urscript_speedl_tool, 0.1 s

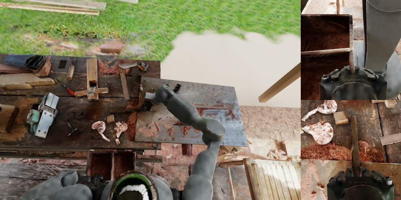R -38 1248 523, -46 89 5, 1 -5 100, 22. L -252 1365 50, 61 79 0, 0 0 -100, 11. Camera 1321, 2 90 43, 100 -2 0

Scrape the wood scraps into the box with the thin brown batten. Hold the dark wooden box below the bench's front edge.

speedl(in_tool([-0.007, -0.003, 0.009, 0.00, 0.00, 0.00]), a=5) # right
rq_move(255) # right
speedl(in_tool([0.000, 0.000, 0.000, 0.00, 0.00, 0.00]), a=5) # left
rq_move(255) # left
